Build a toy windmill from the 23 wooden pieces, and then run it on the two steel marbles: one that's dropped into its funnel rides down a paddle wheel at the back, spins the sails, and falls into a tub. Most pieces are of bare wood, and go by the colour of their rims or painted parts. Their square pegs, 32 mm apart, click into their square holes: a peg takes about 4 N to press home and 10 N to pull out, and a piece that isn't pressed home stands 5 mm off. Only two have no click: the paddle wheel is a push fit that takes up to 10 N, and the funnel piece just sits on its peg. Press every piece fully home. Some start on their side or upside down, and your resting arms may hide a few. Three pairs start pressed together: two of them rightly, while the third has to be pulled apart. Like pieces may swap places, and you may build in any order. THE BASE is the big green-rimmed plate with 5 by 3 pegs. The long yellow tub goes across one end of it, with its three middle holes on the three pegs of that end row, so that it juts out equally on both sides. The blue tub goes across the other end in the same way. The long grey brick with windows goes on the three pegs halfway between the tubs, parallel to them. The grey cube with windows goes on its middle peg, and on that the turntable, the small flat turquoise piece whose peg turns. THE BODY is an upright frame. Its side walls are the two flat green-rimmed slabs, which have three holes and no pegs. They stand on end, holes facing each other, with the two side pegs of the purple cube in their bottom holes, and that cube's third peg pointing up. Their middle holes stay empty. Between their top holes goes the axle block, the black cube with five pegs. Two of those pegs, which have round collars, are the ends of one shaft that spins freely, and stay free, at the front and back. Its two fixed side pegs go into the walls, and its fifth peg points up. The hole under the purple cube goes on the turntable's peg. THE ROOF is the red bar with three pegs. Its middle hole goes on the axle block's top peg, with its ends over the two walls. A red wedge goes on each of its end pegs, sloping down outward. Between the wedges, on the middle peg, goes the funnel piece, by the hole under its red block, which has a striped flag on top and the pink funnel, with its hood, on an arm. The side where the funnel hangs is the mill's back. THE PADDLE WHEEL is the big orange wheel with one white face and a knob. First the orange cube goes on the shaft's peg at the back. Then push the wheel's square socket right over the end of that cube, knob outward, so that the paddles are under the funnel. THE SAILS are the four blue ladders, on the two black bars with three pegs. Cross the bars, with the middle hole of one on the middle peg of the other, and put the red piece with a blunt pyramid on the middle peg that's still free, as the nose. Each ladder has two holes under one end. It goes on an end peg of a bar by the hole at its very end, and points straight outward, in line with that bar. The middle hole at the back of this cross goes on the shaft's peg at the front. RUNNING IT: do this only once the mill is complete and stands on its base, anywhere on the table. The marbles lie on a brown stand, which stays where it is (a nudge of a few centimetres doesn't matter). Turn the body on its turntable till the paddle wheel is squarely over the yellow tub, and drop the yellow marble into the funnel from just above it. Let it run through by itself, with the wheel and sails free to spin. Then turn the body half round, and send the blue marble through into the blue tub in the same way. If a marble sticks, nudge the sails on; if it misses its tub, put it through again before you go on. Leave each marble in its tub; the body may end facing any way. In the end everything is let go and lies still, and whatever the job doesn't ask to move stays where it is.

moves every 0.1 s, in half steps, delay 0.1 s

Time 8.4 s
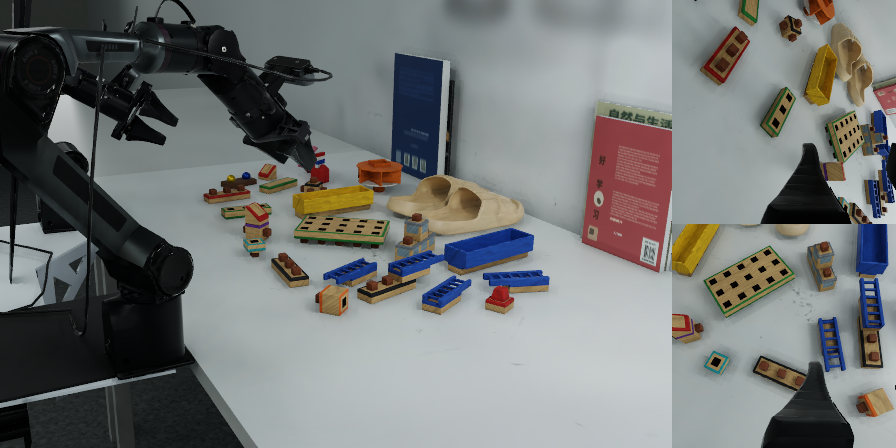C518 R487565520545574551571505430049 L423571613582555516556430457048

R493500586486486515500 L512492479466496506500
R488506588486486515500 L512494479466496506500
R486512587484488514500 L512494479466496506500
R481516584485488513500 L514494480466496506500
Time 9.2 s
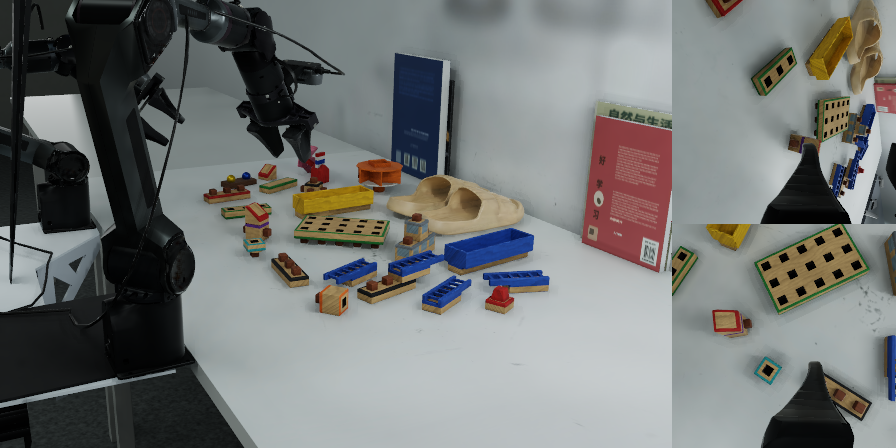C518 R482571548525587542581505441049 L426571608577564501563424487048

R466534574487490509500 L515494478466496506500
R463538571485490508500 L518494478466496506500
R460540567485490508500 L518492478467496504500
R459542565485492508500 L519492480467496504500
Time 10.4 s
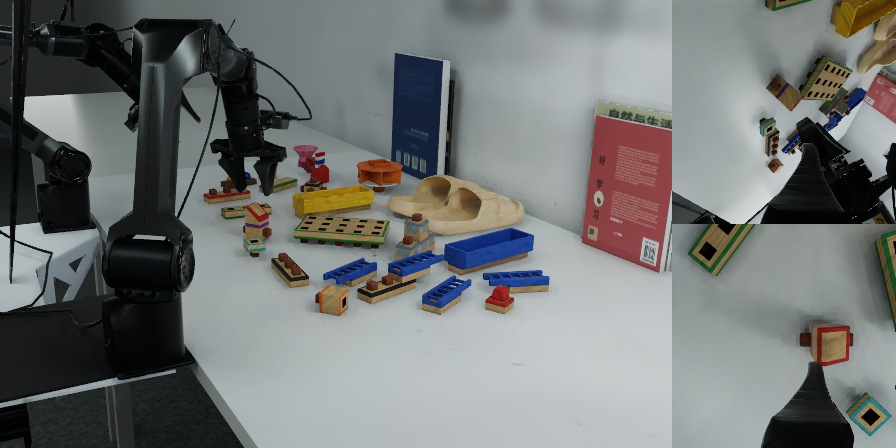C518 R465593574511596525588502452049 L434570600573564474569434532048

R500514509 L530476479453496506500
R498508508 L532474480450496507500
R500502504 L523478485464498505500
R500500504 L522478486470498503500
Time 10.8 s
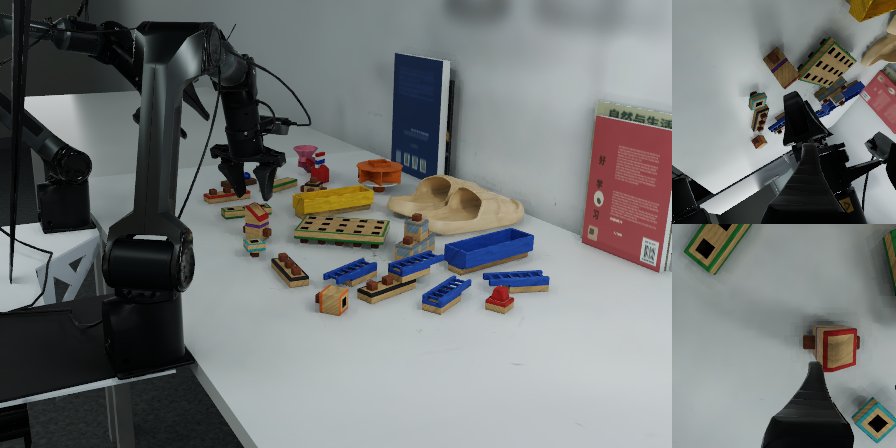C518 R465595575511596524588502452049 L438568597571559462570448549048

L521480488470498503500
L521480490470498503500
L516482490477498502500
L515482492479498501500
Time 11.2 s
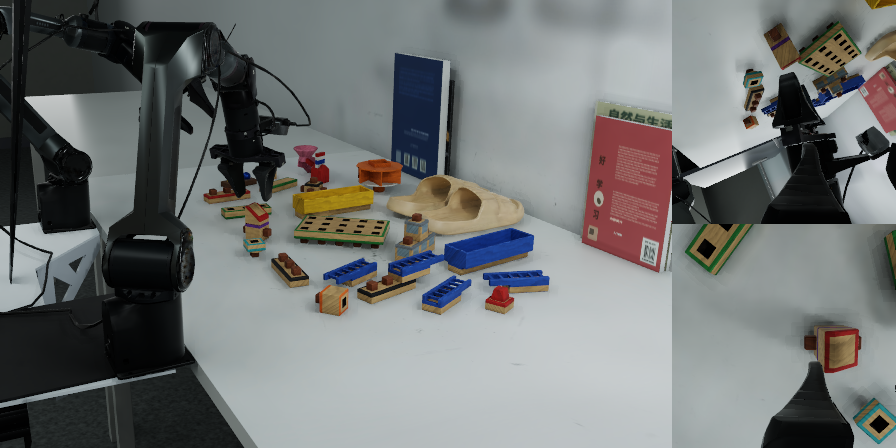C518 R465595575511596524588502452049 L441566596571555456569456557048

L517482493478498500500
L517482493478500500500
L514482494479500501500
L512484495482500500500
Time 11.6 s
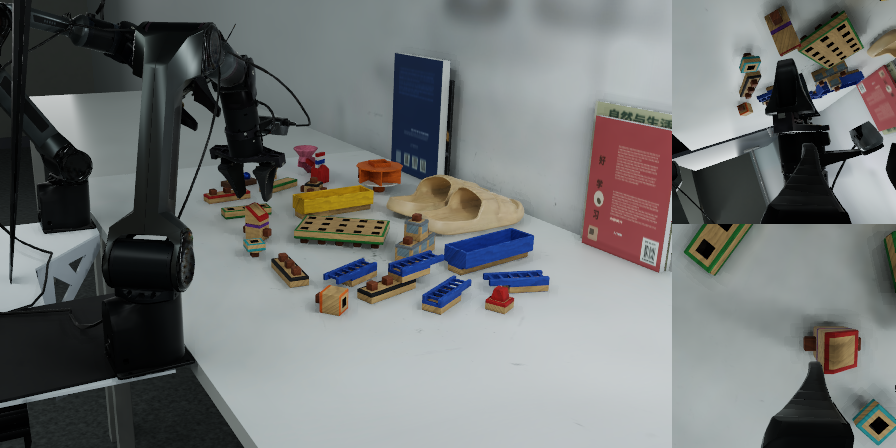C518 R465596575511596524588502452049 L443565596571551452569462562048

L507488495487502500500
L505490494491502500500
L505490494
L504490496
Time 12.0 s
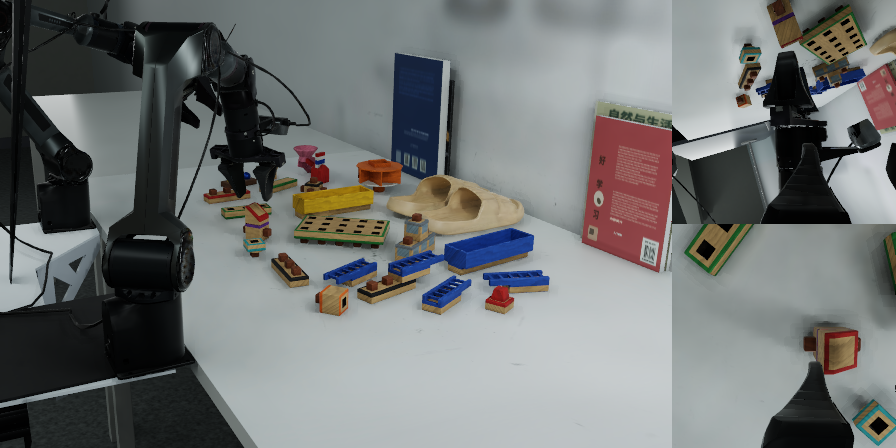C518 R465595576511596524588502452049 L444564596571550451569465564048

L504492496
L503494495
L500496496
L499498497
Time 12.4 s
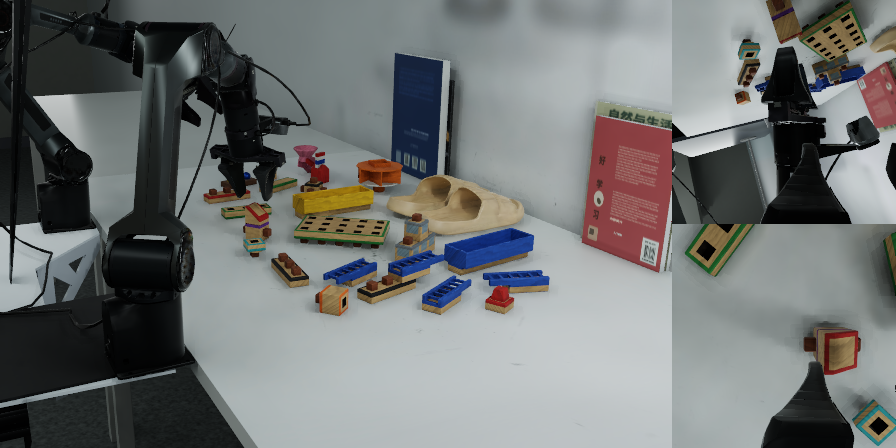C518 R465595576511596524588502452049 L444563596571549450569466564048

hold
hold
hold
R500518504
R500532509
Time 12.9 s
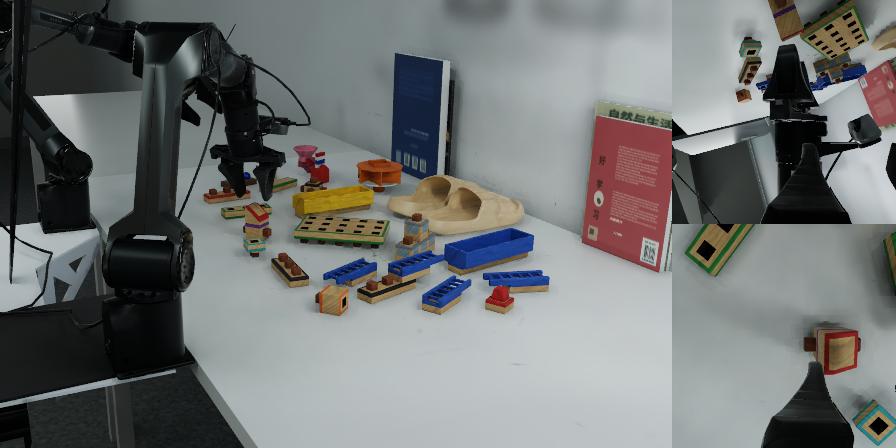C518 R465596576511596525588502452049 L444563595571549449569466564048

R501536512
R501536507
R502534501
R503528499
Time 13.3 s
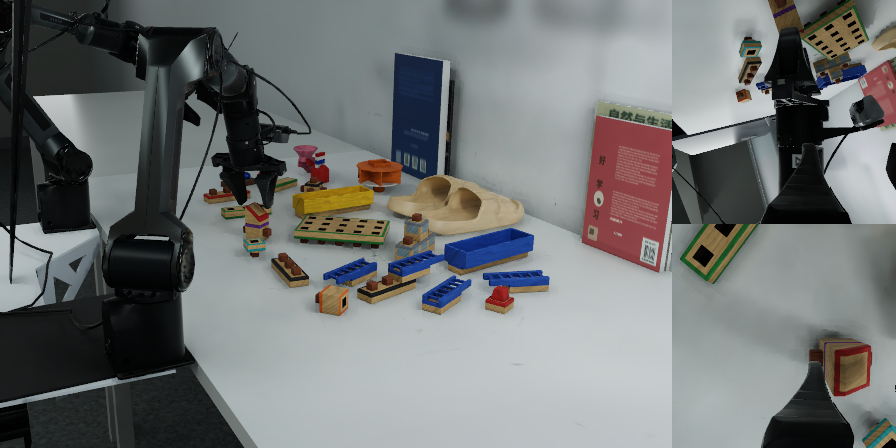C518 R465601578511596525588502452049 L444563595571549449569466564048

R502524496
R502524496
R504524497
R502522496
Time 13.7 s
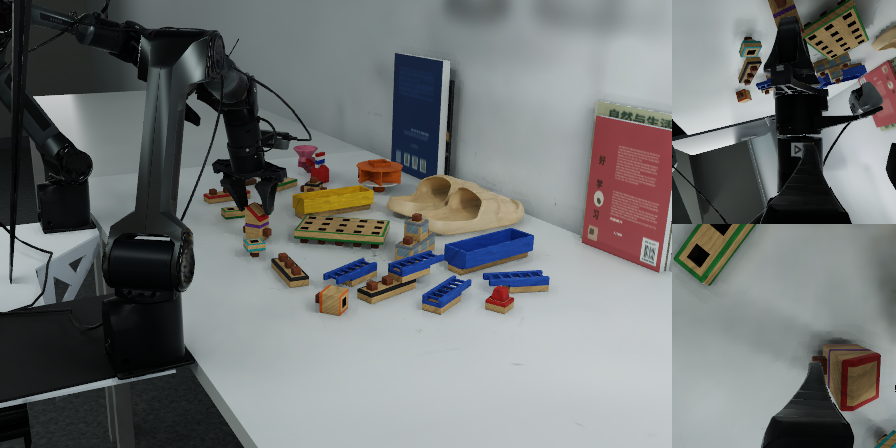C518 R465603579511596526588502453049 L444563595571549449569466564048

R503520495
R503518495
R504514493
R502510492
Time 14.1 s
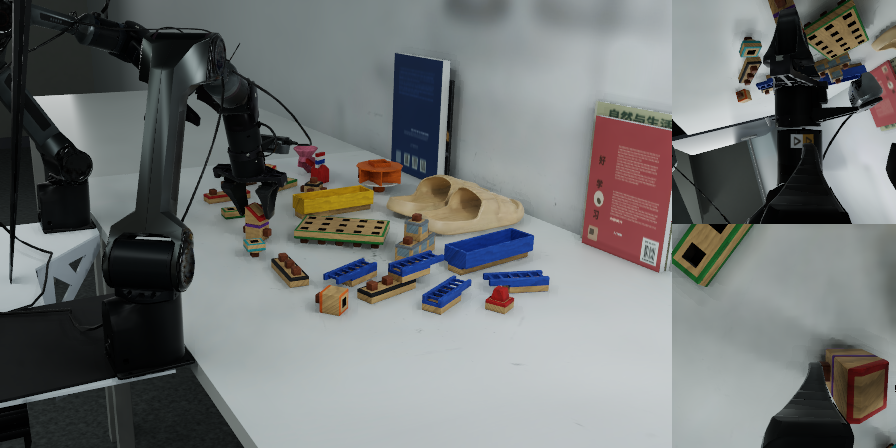C518 R465605580511596526588502453049 L444563595571549449569466564048

R502508492497500501460
R502508492497500501460
R500508491497500501466
R499508493497500501469
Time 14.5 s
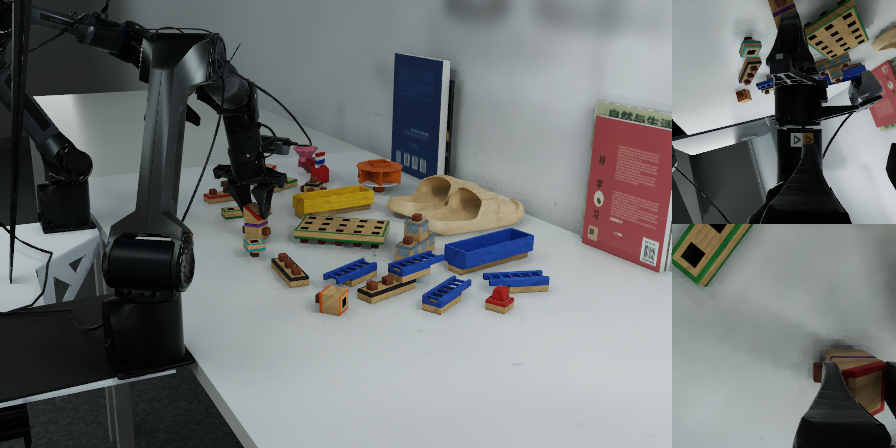C518 R465605580511596526588502453031 L444563595571549449569466564048

R499508493497500501470
R499506493497500501469
R499506493
R499506493
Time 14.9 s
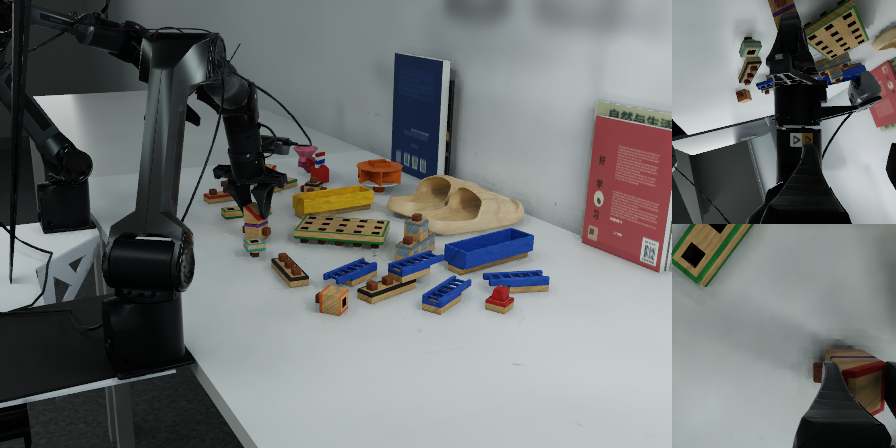C518 R465605580511596526588502453031 L444563595571549449569466564048

R501506494
R501506494
R501506494
R500506496
R500506496
R500506496
R500504496
R499504497
hold
R499504497
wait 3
R498486499502500501490 L500498500
R496470500504502502490
R487454503514506507490
R479436507523508511490
R471412517537514516490
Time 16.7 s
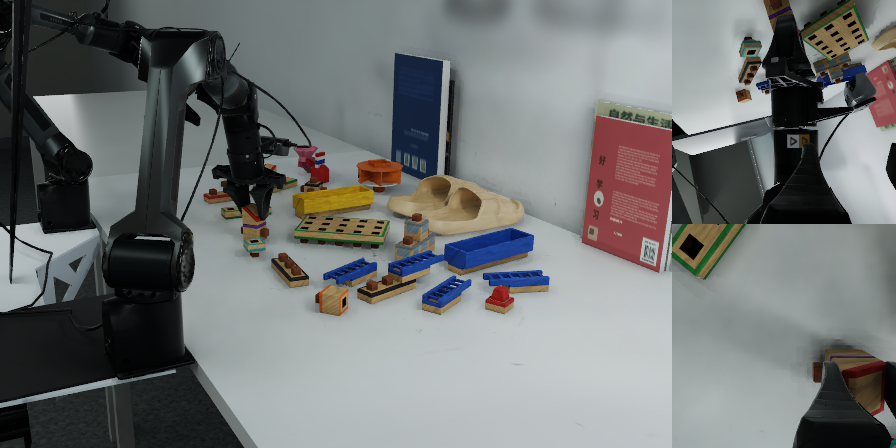C518 R464605577509596525588504452031 L444563595571549449569466564048

R469388531551518518490
R471372537560522518490
R473370536560522518490
R484394532547516514490
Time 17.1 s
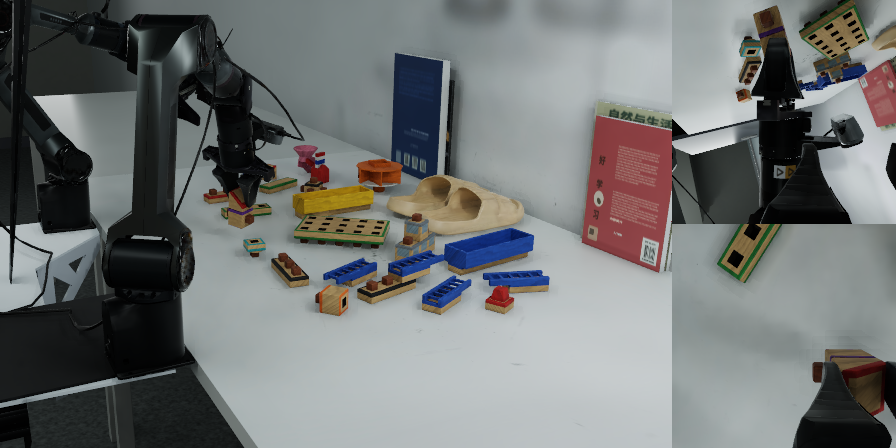C518 R458595577502591542581523446031 L444563595571549449569466564048

R488400530543514512490
R490404524541514511490
R494402522542516510490
R497410523539514508490
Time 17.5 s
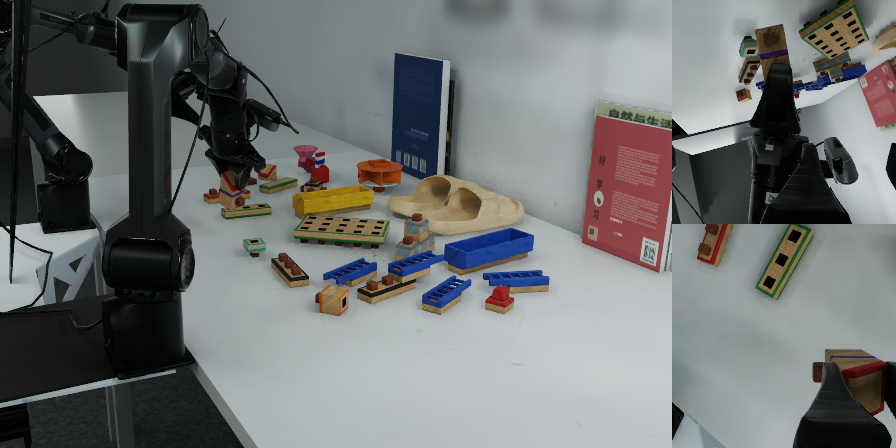C518 R455588577499584553575536445031 L444563595571549449569466564048

R499414524535512506490
R500418522533510505490
R501420521531510504490
R501422521530508503490
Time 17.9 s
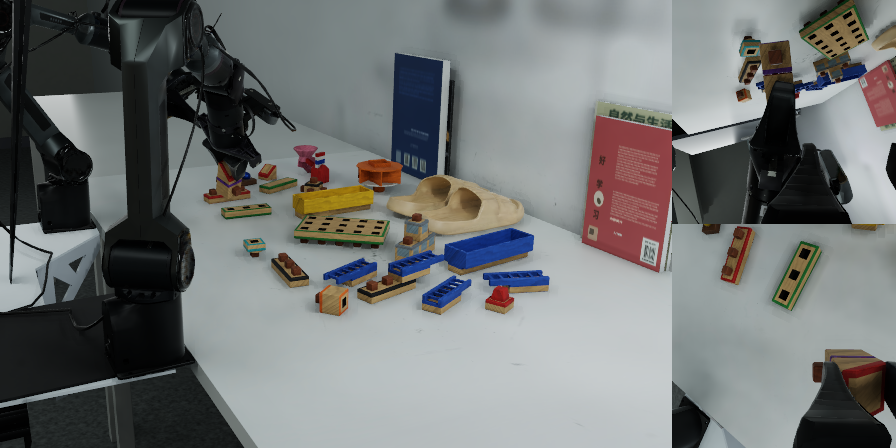C518 R454584577499580560571543444031 L444563595571549449569466564048

R501424521527508504490
R502424519527508504490
R502424519530508503490
R504428520528508503490
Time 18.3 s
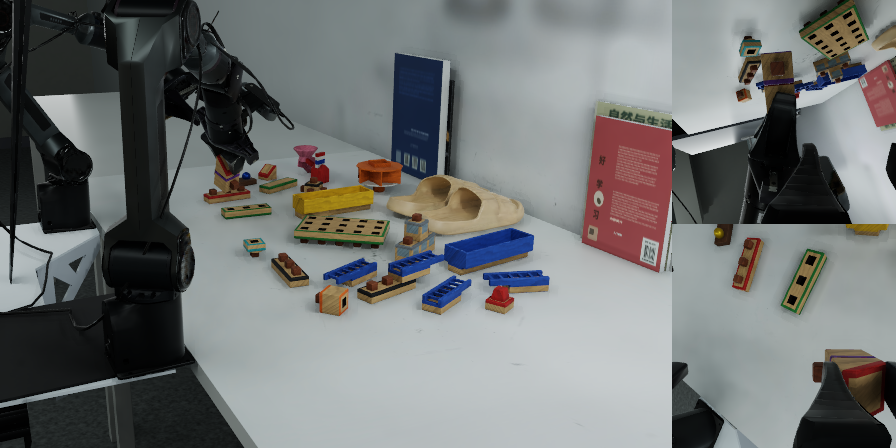C518 R454582577499577564568547444031 L444563595571549449569466564048

R505434521524506501490
R505438521521504499490
R505440521521504499490
R505440521521504499490
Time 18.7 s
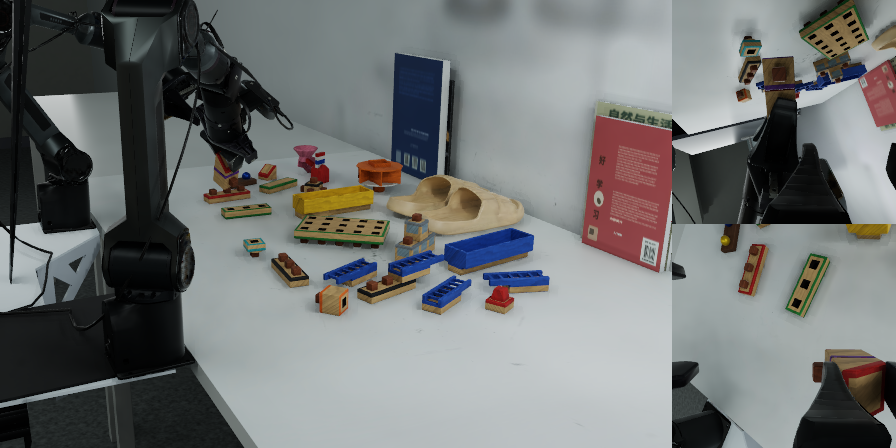C518 R453581577499576565567549444031 L444563595571549449569466564048

R505440521521504499490
R505448518516504499490
R503462513512502499490
R503478508507500499490
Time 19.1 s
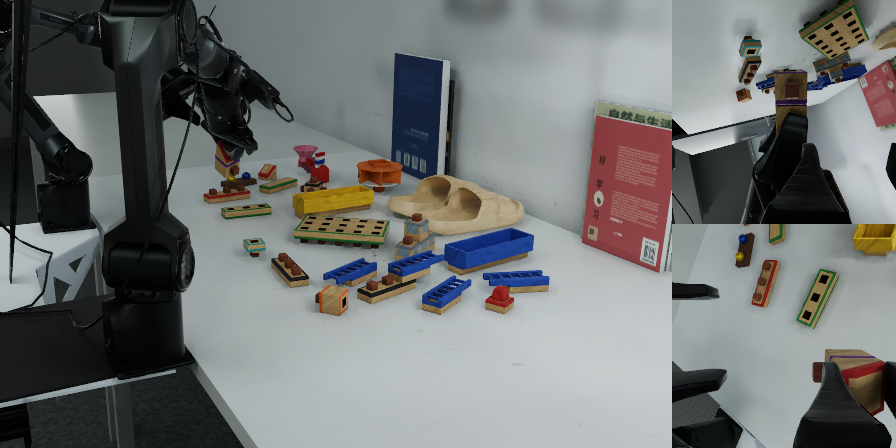C518 R454575579500572570566552446031 L444563595571549449569466564048

R500492504
hold
hold
hold
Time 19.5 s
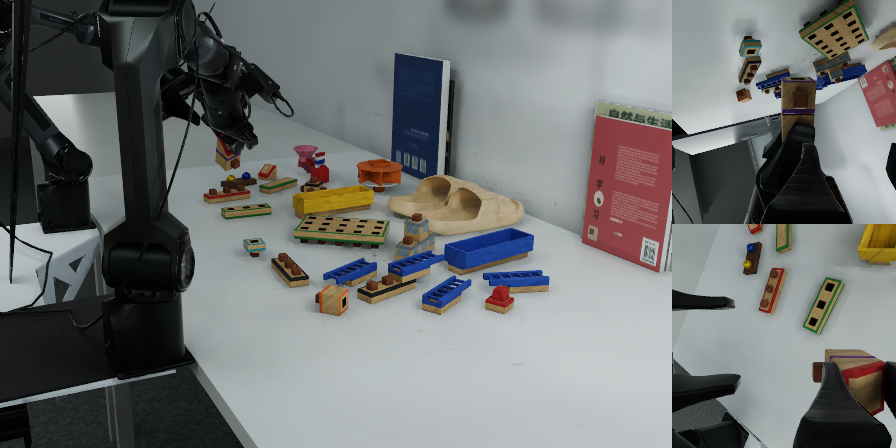C518 R454573580500570572567553448031 L444563595571549449569466564048

hold
L505510494499502497500
L511522487497504496500
L514534480495504497500
L514542480495504497500
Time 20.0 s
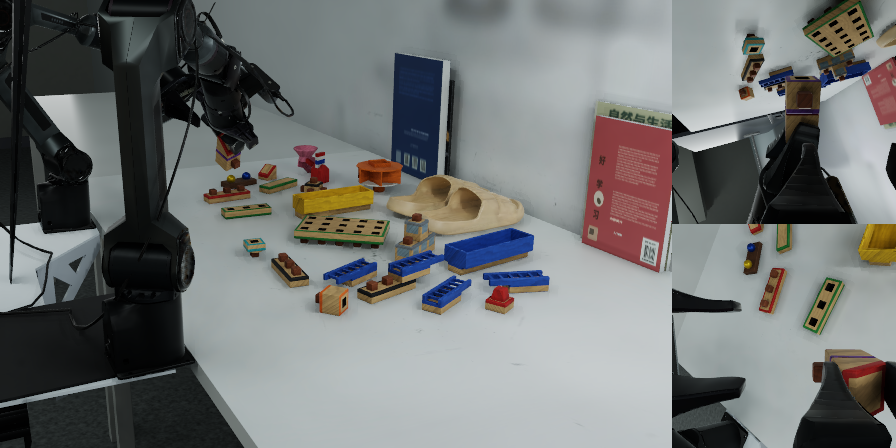C518 R454573580500570572567553448031 L445565593570547446571467563048

L512540484
L509534487496500498500
L506530487
L504526488
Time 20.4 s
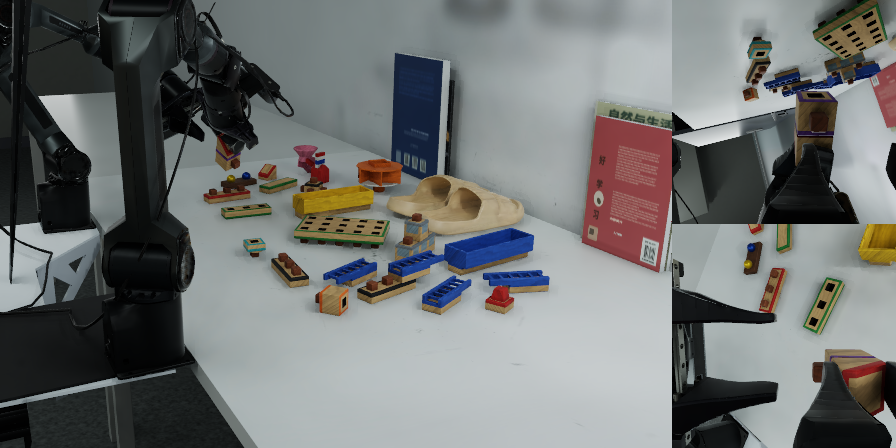C518 R454573580500570572567553448031 L447570591569545444571469563048

L503526490499500502500
L502522492
L501522494
L501522494
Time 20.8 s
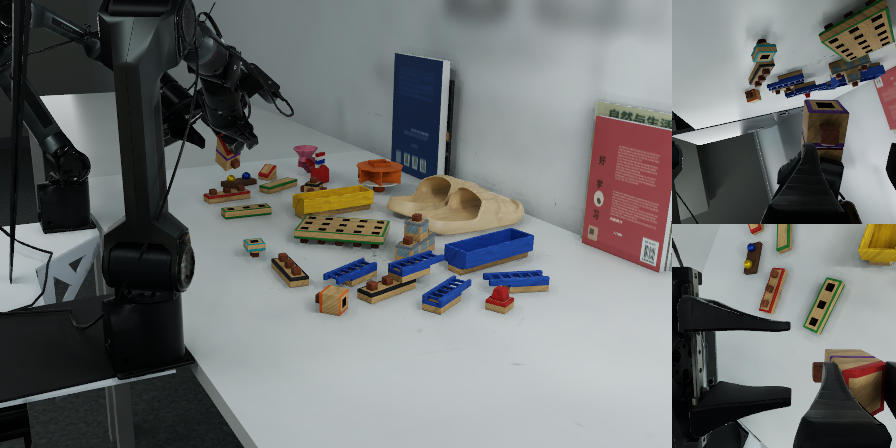C518 R454573580500570572567553448031 L447572590569545444572470563048

L501522494
L500518496
L499514497
L499510497
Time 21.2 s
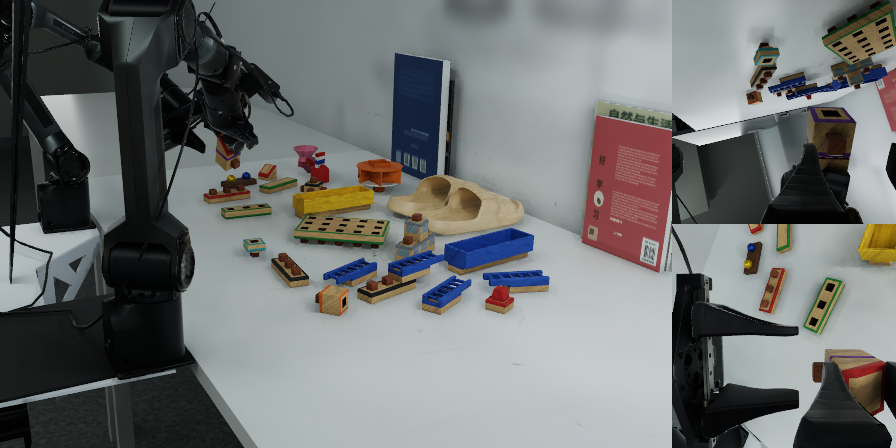C518 R454573580500570572567553448031 L447574589569545444571470563048

L499508497
L499508497
L500508500
L500504500
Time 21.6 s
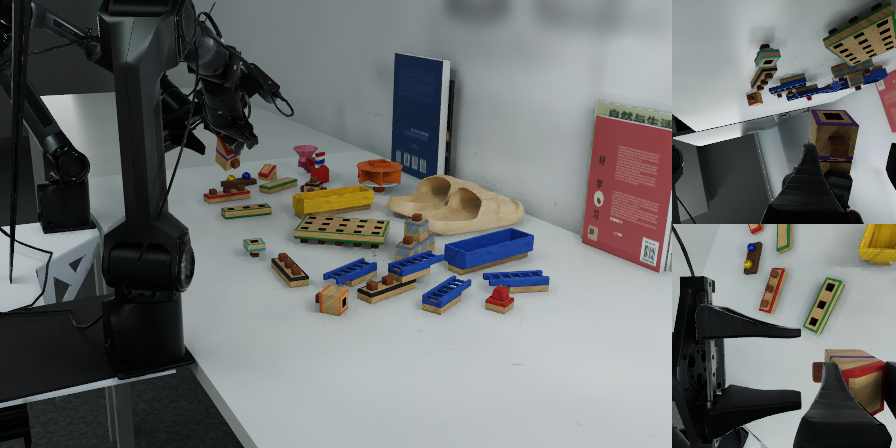C518 R454573580500570572567553448031 L447575589569546444571470563048

hold
hold
hold
L511508487499502497500
L520514478
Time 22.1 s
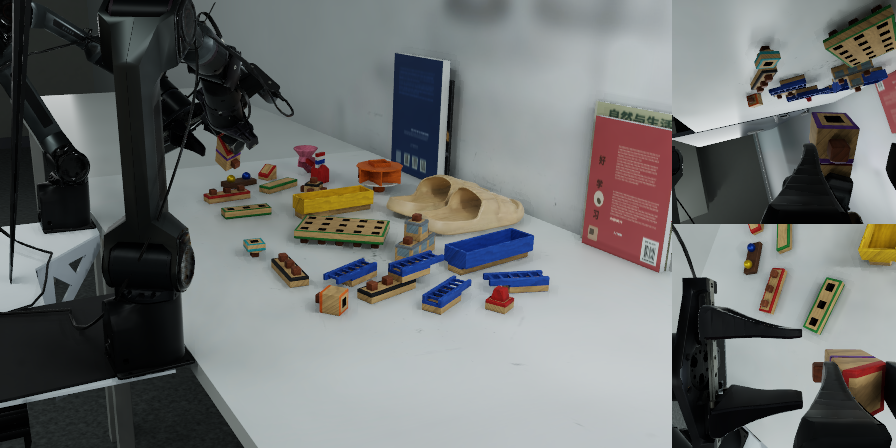C518 R454573580500570572567553448031 L447576588569546444572470563048

L522516478
L524514483
L520512486
L519510489
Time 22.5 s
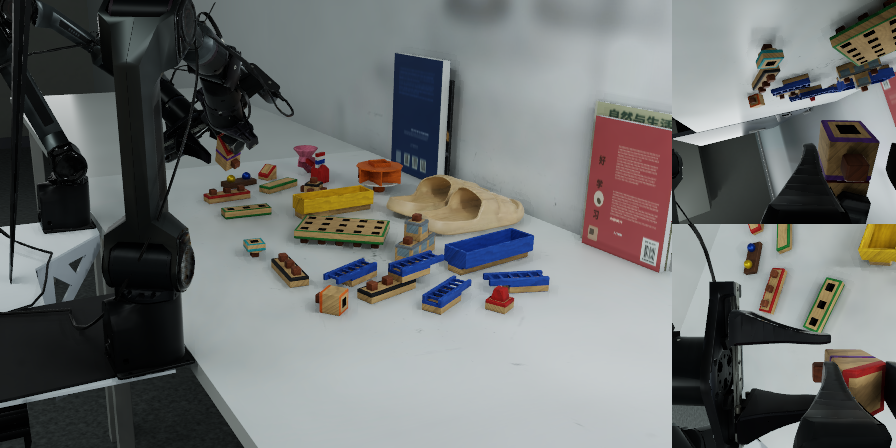C518 R454573580500570572567553448031 L450578585569545443572469562048

L513508491
L512508493
L512508493
L511506492
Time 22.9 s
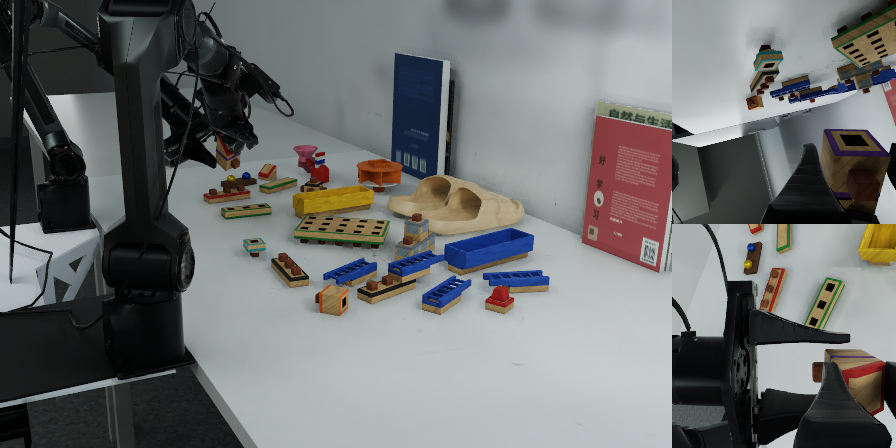C518 R454573580500570572567553448031 L453580583569545443572469563048

L510504494
L507502495
L505502498
hold
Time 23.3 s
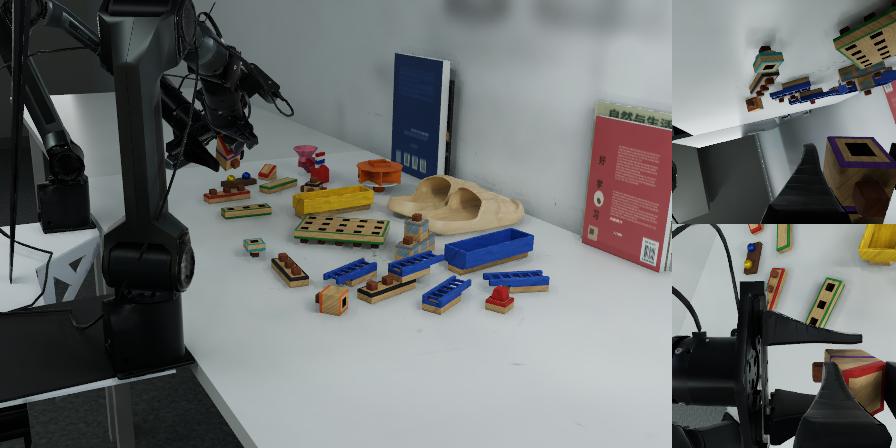C518 R454573580500570572567553448031 L454581582569545443572469563048

L503498499501502498460
L501498498501502498460
L501498498501502498466
L501498498498502499469
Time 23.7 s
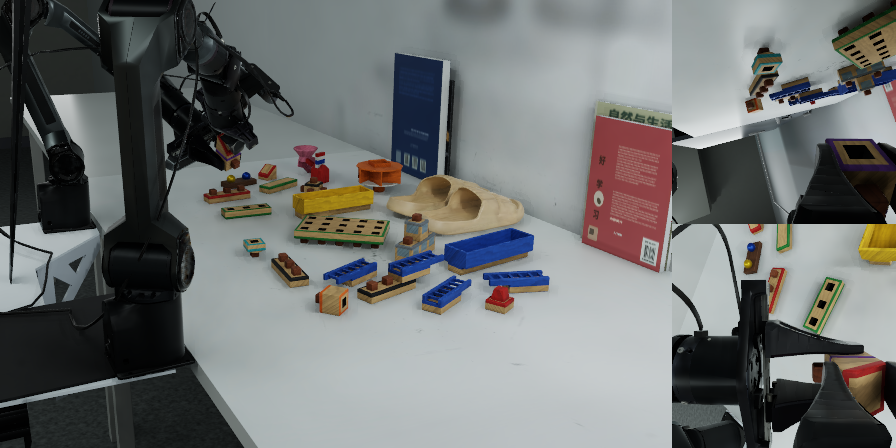C518 R454573580500570571567553448031 L454581582569545444572468562030

L501498498498500499469
L501496498498500499469
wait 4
R502492501 L500504504502500501490
R504486502503502499490 L500510509504498502490
R506472505508502497490 L500524518508494506490
R509460509513504497490 L499536529511490510490
R511448510517504497490 L498544537514488512490
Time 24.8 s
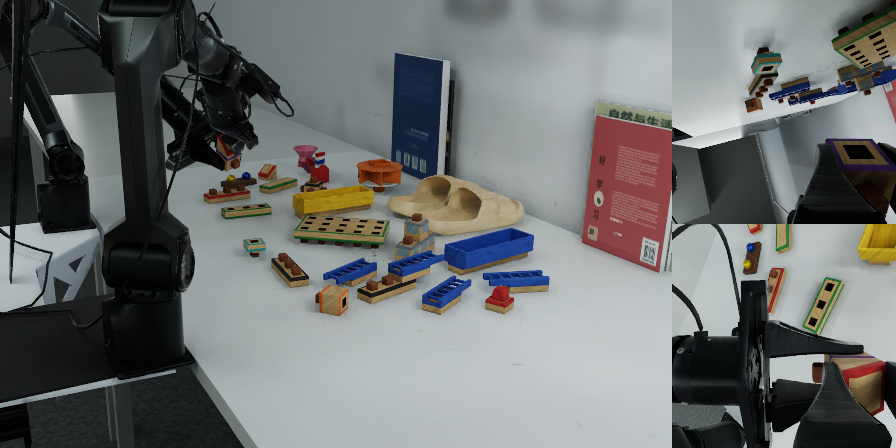C518 R454573580500570571567553448031 L455581582569545443572468562030

R514436512521504495490 L497552543517486515490
R514434512522504495490 L497558543513486513490
R514430512522504495490 L495562547513486511490
R516426512522504495490 L494562548522488511490
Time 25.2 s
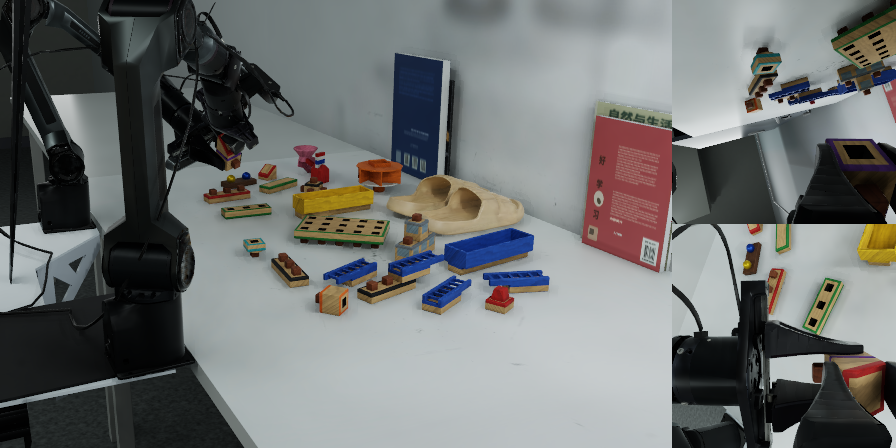C518 R455573580501570572567553448031 L455581582570544444571467562030

R514426512522504495490 L490562551529488514490
R513426511523506498490 L489560550528484520490
R513426511523506498490 L489558550525478526490
R513426511523504498490 L489564550516478526490
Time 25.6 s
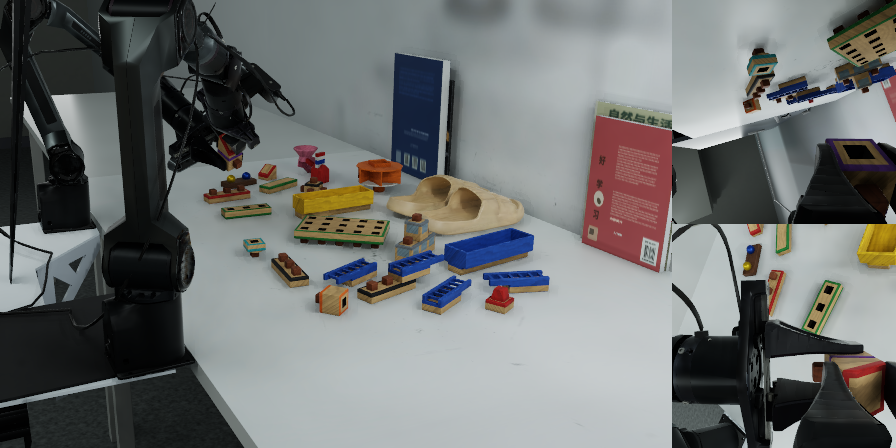C518 R455574580501570572567553448031 L455582582569546445571468562030

R512424512524504496490 L488568552509478522490
R509440509519504498490 L487566549510488512490
R505458507512504499490 L486566547513494506490
R504470504509502500490 L484570546513494509490
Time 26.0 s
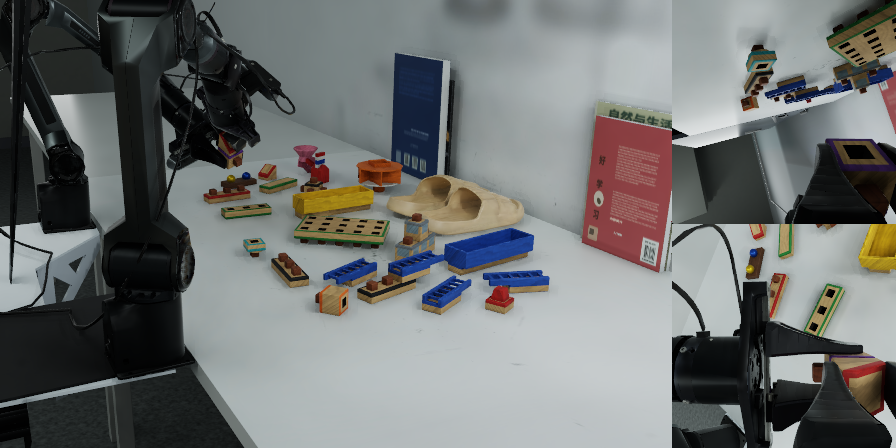C518 R456567581503564576567556451031 L454587586570549448570470565030

R496514500495500502490 L489542522507502504490
R488568488479494503490 L496508507500504496490
R486580484474494503490 L496502500496506494490
R484586483472494502490 L495500497496506494490
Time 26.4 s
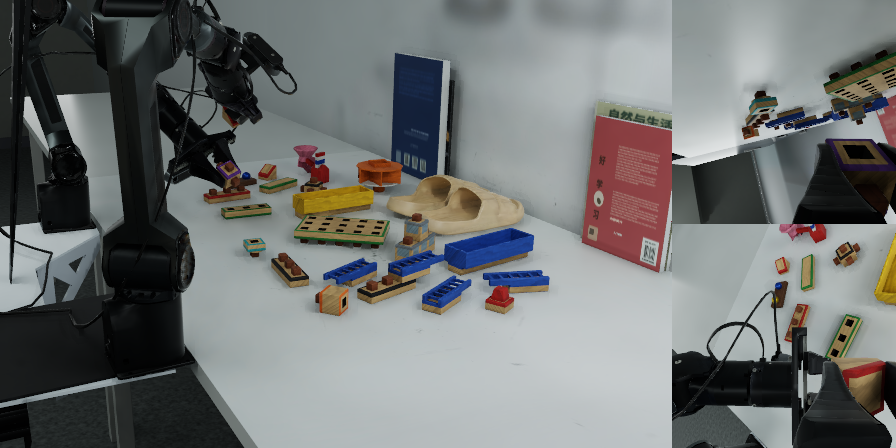C518 R457560583504559581566559454031 L453591589569550448571469564030

R485592481471494504490 L495500497496506496490
R485596481469494505490 L495502497496504496490
R486598480467494504490 L495502497496504496490
R483594480469494505490 L496502498497504496490
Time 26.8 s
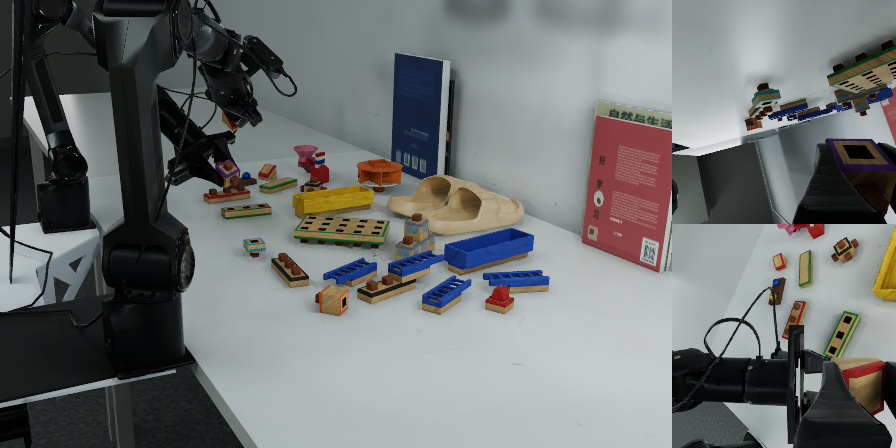C518 R456563583503561579566558453031 L453590588569546444571469562030

R485584481471494504490 L496502500
R486578482474496503490 L496504500
R486576482476496504490 L496504503
R486576482477496502490 L496504503
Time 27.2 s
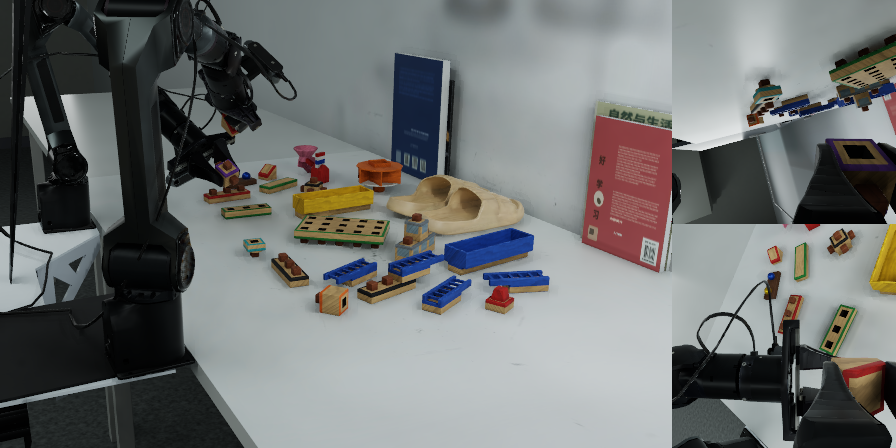C518 R456564582503562578565558452031 L453590587569545443572468562030

R488576483475494501490 L497504501
R490564484479494501490 L498504499
R495540488487496500490 L498502499
R496516494
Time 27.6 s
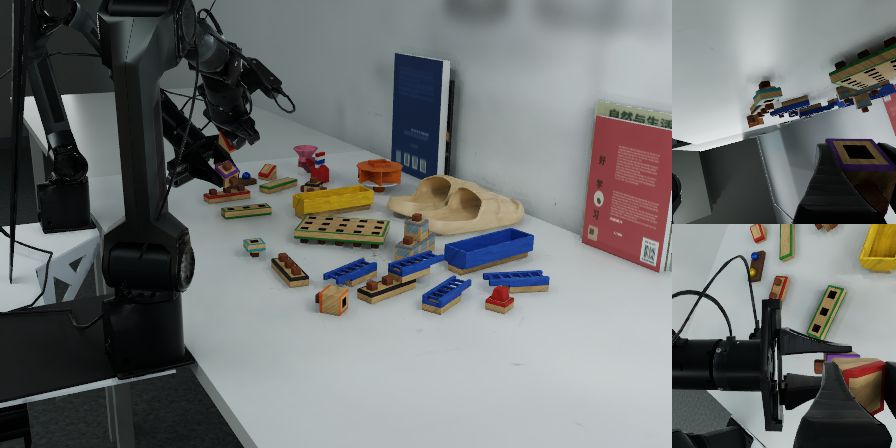C518 R455573580501570572566553448031 L453591587569545443572468562030

R498504499
hold
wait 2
R514504494497500496490 L502500501503506499490
R528508485495500491490 L504498500507510499490
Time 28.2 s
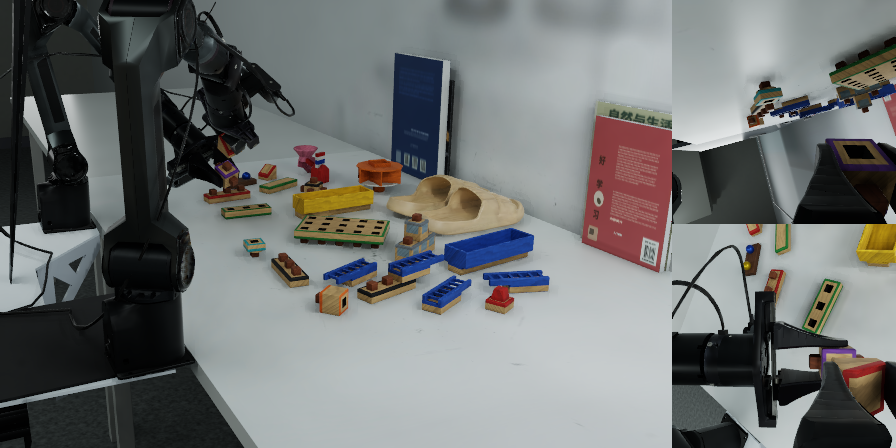C518 R455573580500570571567553448031 L453591587569545443572469562030

R549516473492500485490 L510498503513518497490
R570518463491502478490 L513496506518526495490
R581516457490502475490 L513498509521530497490
R582512456491500473490 L512500512523530498490
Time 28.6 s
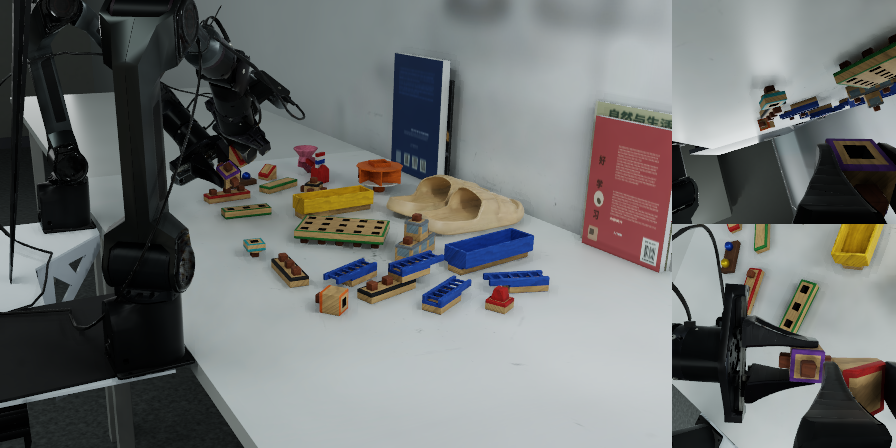C518 R463578575507574567571544444031 L454591588562549438578463550030

R577508458491500473490 L511500514523528498490
R571506459492500476490 L510504521525530499490
R568506462494500477490 L510506525529534501490
R557502470494500481490 L510510529531536500490
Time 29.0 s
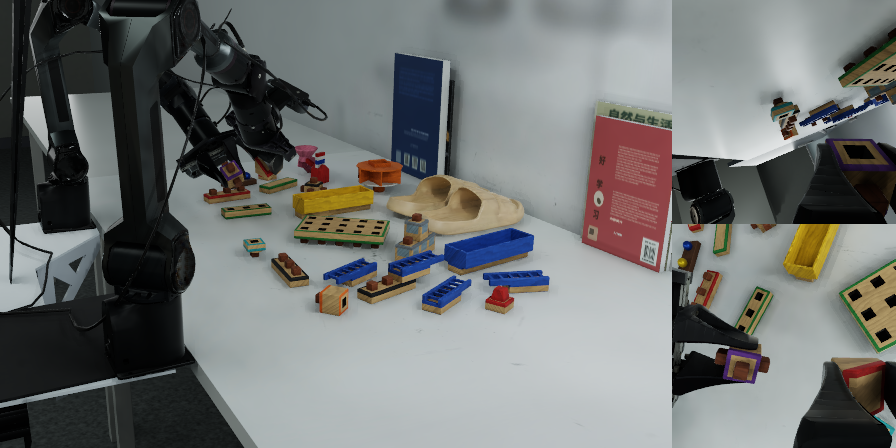C518 R473581569515576563575533442031 L455591590553555436584458533031

R545498477496500485490 L509512531533538501490
R529490487501500489490 L506512532533538501490
R517490493502500492490 L506510532535540502490
R513486497503500495490 L508510533536540500490
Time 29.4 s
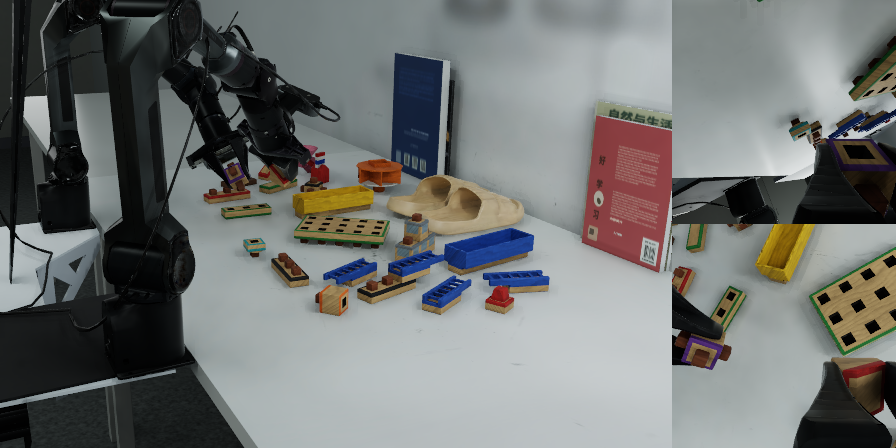C518 R479583565519578560577526442031 L457593596537568437589455504031

R512486499504502496490 L508510533536540500490
R509486500504502496490 L509510531534540499490
R509486500504502497490 L512510530534540499490
R509488500 L514508531534542499490
